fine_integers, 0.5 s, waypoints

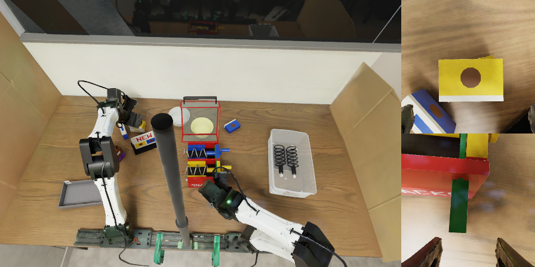R 183 -125 89, 52 0 -85, 10 -99 6, 44. L 527 313 105, 43 -10 -90, -25 -97 -1, 92. Camera -112 -36 1008, 54 0 -84, 3 -100 2
18300,-12533,8881,29885,1797,8355,4426,52718,31313,10528,29904,-3760,6995,9187

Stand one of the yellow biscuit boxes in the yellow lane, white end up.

20498,-13044,14587,30237,1733,9452,5170,52460,31055,7892,29919,-3574,6535,9275
